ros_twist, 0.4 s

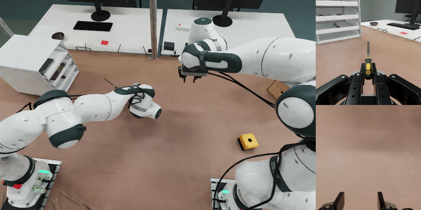R 532 -255 256, 0 0 -100, -4 100 0, 50. L 558 179 83, 57 80 -21, 81 -58 -1, 15. Camera -112 -145 989, 53 6 -84, 10 -100 0

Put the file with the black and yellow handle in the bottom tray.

right_twist: {linear: {x: -0.001, y: -0.001, z: -0.001}, angular: {x: 0.00, y: 0.01, z: 0.00}}
right_gripper: {position: 0.050}
left_twist: {linear: {x: 0.000, y: 0.000, z: 0.000}, angular: {x: 0.00, y: 0.00, z: 0.00}}
left_gripper: {position: 0.000}
